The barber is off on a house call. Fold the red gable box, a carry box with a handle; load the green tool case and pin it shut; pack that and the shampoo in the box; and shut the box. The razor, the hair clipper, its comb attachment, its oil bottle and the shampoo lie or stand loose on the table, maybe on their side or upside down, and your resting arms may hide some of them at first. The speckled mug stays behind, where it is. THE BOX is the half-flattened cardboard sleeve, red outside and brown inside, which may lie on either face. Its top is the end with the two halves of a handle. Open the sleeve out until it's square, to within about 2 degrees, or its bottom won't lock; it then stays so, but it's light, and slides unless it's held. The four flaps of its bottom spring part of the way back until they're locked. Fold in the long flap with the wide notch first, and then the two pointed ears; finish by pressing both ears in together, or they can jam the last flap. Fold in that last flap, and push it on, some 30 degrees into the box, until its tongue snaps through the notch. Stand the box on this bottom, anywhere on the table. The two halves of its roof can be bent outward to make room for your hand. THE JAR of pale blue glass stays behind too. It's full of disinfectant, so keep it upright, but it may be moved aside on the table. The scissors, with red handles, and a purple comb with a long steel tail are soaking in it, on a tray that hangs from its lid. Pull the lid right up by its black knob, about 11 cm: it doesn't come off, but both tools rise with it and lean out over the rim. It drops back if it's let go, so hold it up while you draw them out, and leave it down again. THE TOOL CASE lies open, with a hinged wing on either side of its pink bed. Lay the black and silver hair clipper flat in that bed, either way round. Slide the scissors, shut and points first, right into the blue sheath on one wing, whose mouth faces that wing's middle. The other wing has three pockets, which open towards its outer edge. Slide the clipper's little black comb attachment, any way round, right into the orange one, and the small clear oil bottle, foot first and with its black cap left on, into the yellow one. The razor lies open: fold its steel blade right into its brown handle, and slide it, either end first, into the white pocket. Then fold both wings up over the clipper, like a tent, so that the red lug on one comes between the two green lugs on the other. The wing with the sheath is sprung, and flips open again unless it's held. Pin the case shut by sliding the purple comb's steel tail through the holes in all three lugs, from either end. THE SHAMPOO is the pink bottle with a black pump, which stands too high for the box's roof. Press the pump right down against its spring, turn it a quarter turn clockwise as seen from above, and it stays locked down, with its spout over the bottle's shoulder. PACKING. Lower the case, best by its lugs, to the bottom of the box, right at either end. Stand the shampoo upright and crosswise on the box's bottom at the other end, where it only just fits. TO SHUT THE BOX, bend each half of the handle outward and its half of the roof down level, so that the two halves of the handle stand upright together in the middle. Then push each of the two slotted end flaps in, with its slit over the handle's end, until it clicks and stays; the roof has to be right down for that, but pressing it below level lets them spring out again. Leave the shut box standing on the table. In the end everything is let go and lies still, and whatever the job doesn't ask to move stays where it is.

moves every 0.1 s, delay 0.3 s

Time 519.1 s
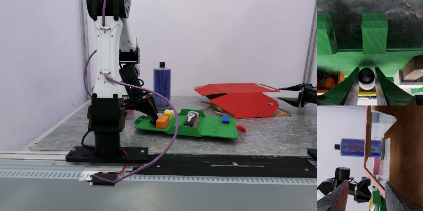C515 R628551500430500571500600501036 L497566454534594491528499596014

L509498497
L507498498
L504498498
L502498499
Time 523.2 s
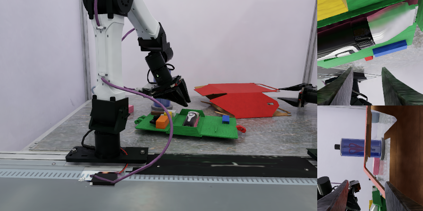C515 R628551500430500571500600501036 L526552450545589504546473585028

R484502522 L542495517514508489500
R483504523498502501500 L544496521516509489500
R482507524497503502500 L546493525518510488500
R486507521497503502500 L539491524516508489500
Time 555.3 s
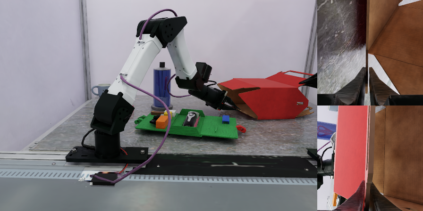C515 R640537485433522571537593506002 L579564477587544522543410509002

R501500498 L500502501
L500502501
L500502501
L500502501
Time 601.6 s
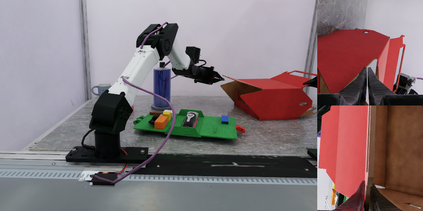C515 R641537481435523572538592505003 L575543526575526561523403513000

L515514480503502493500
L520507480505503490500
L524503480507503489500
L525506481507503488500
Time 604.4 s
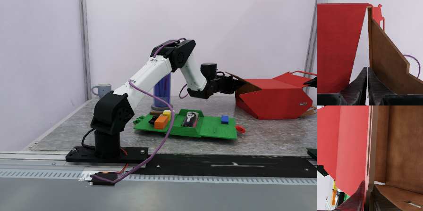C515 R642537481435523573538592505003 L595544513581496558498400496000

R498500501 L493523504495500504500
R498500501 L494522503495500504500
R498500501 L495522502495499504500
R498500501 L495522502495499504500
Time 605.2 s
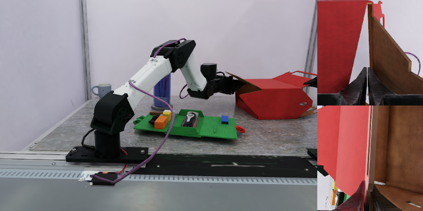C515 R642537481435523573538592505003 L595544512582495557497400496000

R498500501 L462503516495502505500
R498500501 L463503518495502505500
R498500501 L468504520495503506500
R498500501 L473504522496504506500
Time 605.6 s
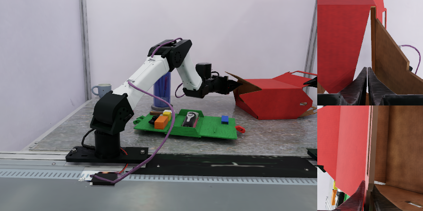C515 R642537481435523573538592505003 L589545514586498551499400497000

R498500501 L481503517496503505500
R498500501 L486507518497503505500
R498500501 L490510517498503505500
R498500501 L492512518498504505500
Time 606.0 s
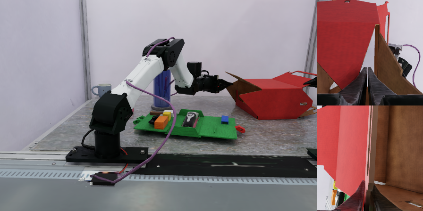C515 R642537481435523573538592505003 L581545520588502547502400500000

R498500501 L492513514498502504500
R498500501 L495516510497501505500
R498500501 L498519507496500505500
R498500501 L499521508496500505500
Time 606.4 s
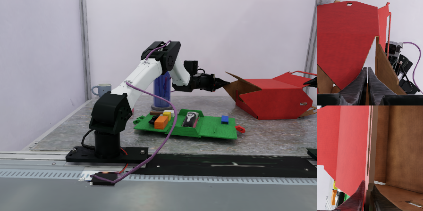C515 R642537481435523573538592505003 L580545524591503542503400499000

R498500501 L499524508496500506500
R498500501 L499527507496500506500
R498500501 L501529506495501507500
R498500501 L500529504495500506500
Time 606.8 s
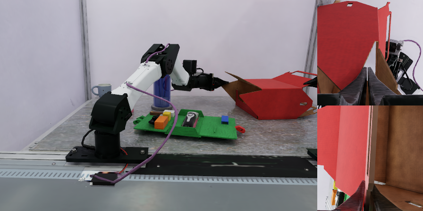C515 R642537481435523573538592505003 L580545526592503540504400499000

R498500501 L500529502494499506500
R498500501 L499530500494499506500
R498500501 L499529500494498506500
R498500501 L499529500494498506500
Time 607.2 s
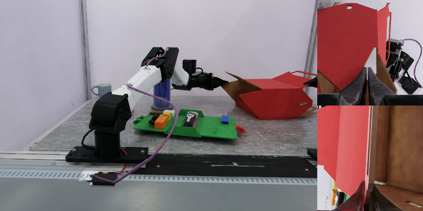C515 R642537481435523573538592505003 L580545527592502538504400497000

R498500501 L500529500494498506500
R498500501 L499529500494498506500
R498500501 L499529500494498506500
R498500501 L499529500494498506500
R498500501 L499529500494498506500
R498500501 L499529500494498506500
R498500501 L495513499495493504500
R498500501 L491496499495488502500
R498500501 L482498498494483503500
R498500501 L474498501494480504500
R498500501 L468498504496477505500
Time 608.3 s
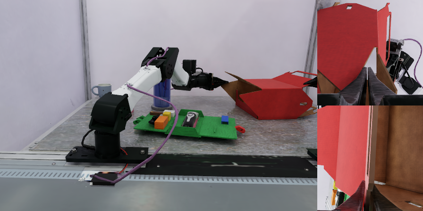C515 R642537481435523573538592505003 L580545527592502540504400497000

R498500501 L465496507497476505500
R498500501 L471486510501481503500
R498500501 L480462516509485499500
R498500501 L488440521515489495500
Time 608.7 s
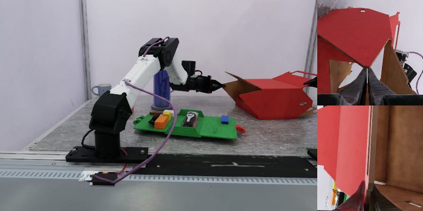C515 R642537481435523573538592505003 L573557522584518552513402514000

L492436520517491494500
L493437517517493494500
L493439516516493493500
L493442516516494493500
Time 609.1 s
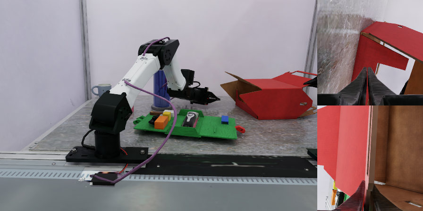C515 R642537481435523573538592505003 L570565523577527557517404521000

L493445516516494493500
L494448516515494494500
L494451515515494494500
L494452515514494494500
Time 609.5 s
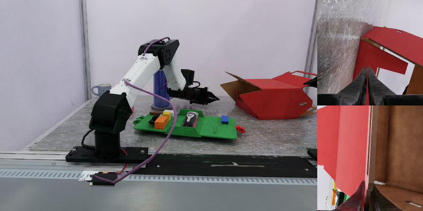C515 R642537481435523573538592505003 L569565524576526559517404520000

L494452514514495494500
L494453513514495494500
L495453513514495494500
L495453512513496494500
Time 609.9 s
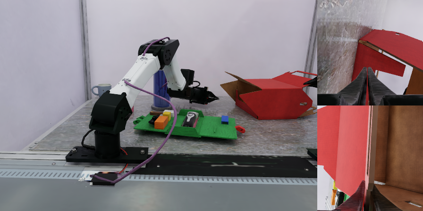C515 R642537481435523573538592505003 L569565525575526561517403520000

L495453512513496494500
L496455510512497494500
L498458508511497495500
L498462507509498496500
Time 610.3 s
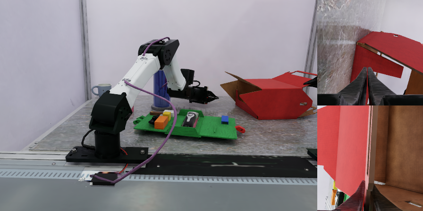C515 R642537481435523573538592505003 L569564525574524562516403518000

L498469505507499496500
L499482503504500498500
L499497501
L500509499
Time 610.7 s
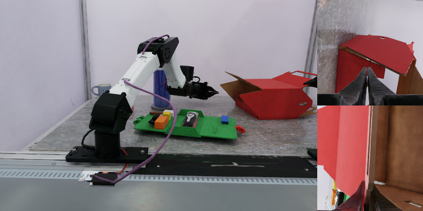C515 R641537481435523573538592505003 L568556527574517565512401511000

L501512498
L501511498
L501511498
L501511499
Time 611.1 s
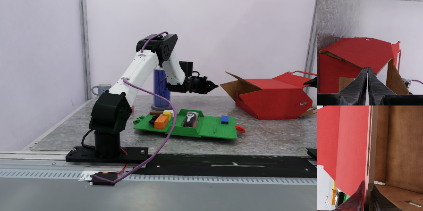C515 R641537481435523573538592505003 L568550528574512566510401507000

L501511499
L501510499
L501509499
L501508499
L501507500
L501506500
L501505500
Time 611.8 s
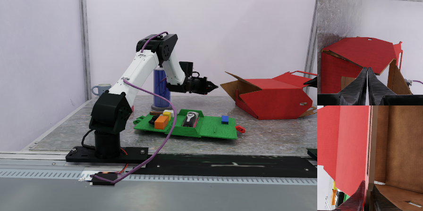C515 R641537481435523573538592505003 L568551528574513566511401508000

L501504500
L501502500
hold
L500498501
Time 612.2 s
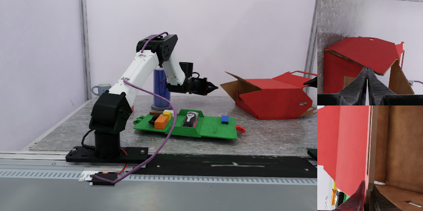C515 R641537481435523573538592505003 L568553528574514566511401509000

L500497501
L500497501
L506497504502504499500
L511497507503509498500
L517496508503513497500
L518499505502515498500
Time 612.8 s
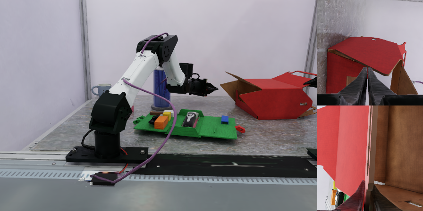C515 R641537481435523573538592505003 L568553528574515566511401509000

L517502502500514499500
L518502499500514500500
L519502497499513500500
L520502496499513500500
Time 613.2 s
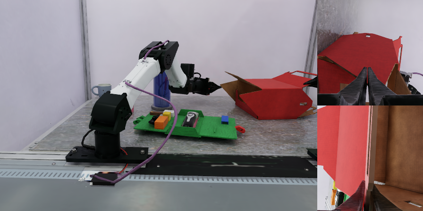C515 R641537481435523573538592505003 L573552531580509559508400504000

L514502489499512500500
L508504484498511501500
L504505479498510501500
L504503478499510501500
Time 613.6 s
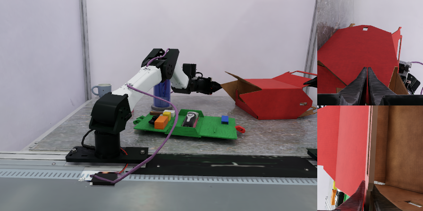C515 R641537481435523573538592505003 L578551533586507550507400502000

L505503477499510501500
L506496479500509500500
L507490481502508500500
L508488482502506500500
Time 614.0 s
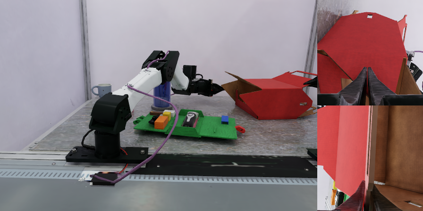C515 R641537481435523573538592505003 L579555528590510542509400504000

L509486482503505499500
L511483482503504499500
L511477483504504498500
L510470488506503497500
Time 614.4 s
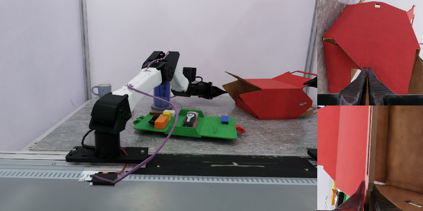C515 R641537481435523573538592505003 L579558526592511538510401506000

L507466492507503497500
L504463495507502496500
L503464496507502497500
L503464496507502497500
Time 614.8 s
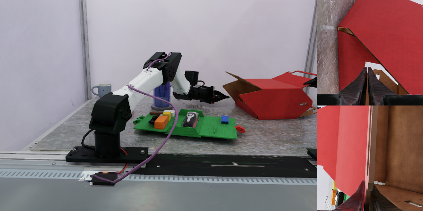C515 R641537481435523573538592505003 L581562522592514536512401509000

L503464496507502497500
L503466497506502497500
L503472497505501497500
L503483498504501498500
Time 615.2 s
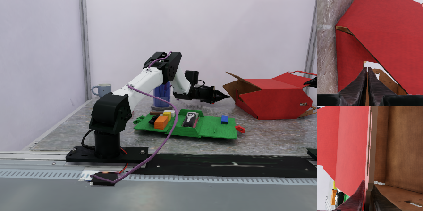C515 R641537481435523573538592505003 L581561522593514536511401508000

L502492499
L502498500
L501503501
L500504501
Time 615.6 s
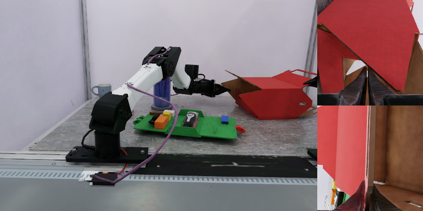C515 R641537481435522573538592506002 L582553521593509535509400502000

L499504502
L499504501
L499504501
L499504501
L499504501
L499504501
L500503501
L499503501
L500503501
L500503501
L500503501
L500503501
L505503496
L510503491
L516503487
L520503485
L522503486
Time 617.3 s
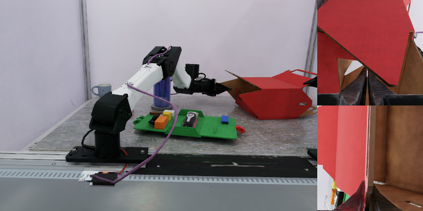C515 R641537481435522573538592506002 L583552521594508534508400501000

L519503489
L514502494
L508502499
L506502502
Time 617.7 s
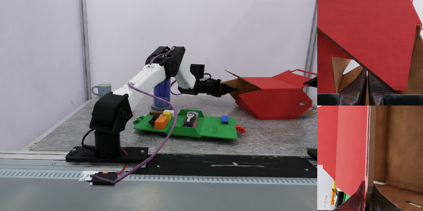C515 R641537481435522573538592506002 L589552516594508533509400501000

L507502503
L510503502
L512507500
L511514499496499501500
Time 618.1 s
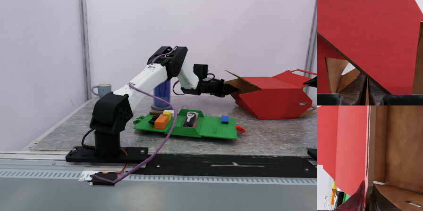C515 R641537481435522573538592506002 L591551516594508533508400500000

L508521498495499501500
L506524497494499502500
L506524496495500502500
L505523496495500502500
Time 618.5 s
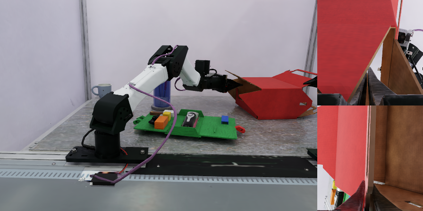C515 R641537481435522573538592506002 L593546517594505535507400497000

L505523495495501502500
L505523495495501502500
L505521495496501502500
L503516496496501501500
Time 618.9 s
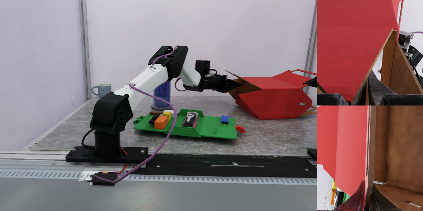C515 R641537481435522573538592506002 L594547517593506535507400498000

L502514496497501501500
L502513496497501501500
L502511496497501501500
L500509497
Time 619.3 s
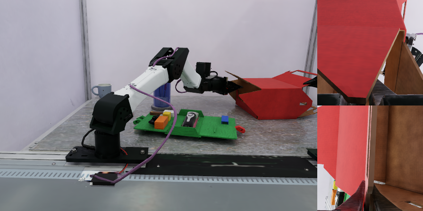C515 R641537481435523573538592505003 L594549517593507536507400499000

L500509498
L500509497
L488506497498500502500
L476504496
L464504496502499503500
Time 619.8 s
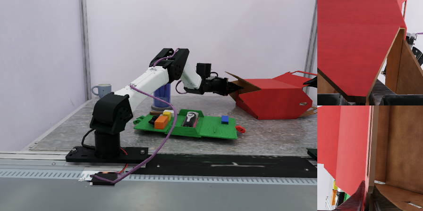C515 R641537481435523573538592505003 L595550517593506536507400500000

L455484502511498501500
L453452511525496499500
L453449513531496500500
L458444517537494502500
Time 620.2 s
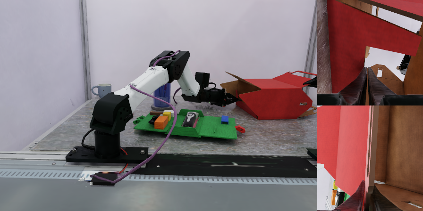C515 R641537481435523573538592505003 L589564512593516533513401511000

L462441520541494503500
L468437522544494504500
L477434521539494501500
L478434523539493502500
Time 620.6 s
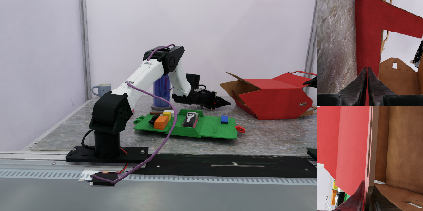C515 R641537481435523573538592505003 L578567511591518537520402498000

L478437524540493503500
L476439525542492505500
L476439526543492506500
L477439527544491507500
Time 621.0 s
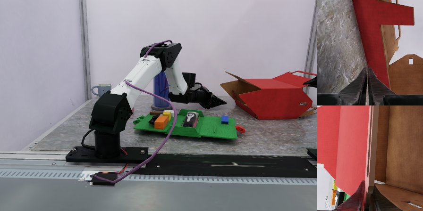C515 R641537481435523573538592505003 L575566512590515540525406477000

L479437527544492508536
L481437526545492509536
L483437526544492509530
L483444525543492511500
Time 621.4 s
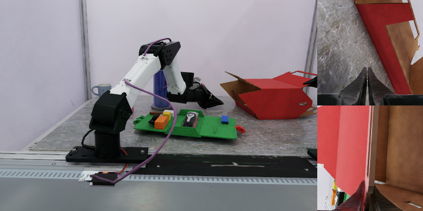C515 R641537481435523573538592505003 L572566514589513544533415459003

L484449523541492511500
L485447523541493512500
L487444523541493511500
L490440522542494511500
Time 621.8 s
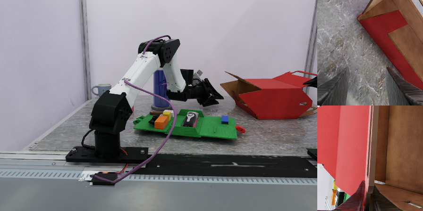C515 R641537481435523573538592505003 L570564518587510549543436436035

L491439521542494511500
L493437520542494511500
L492437520542494511500
L492437520542494511500
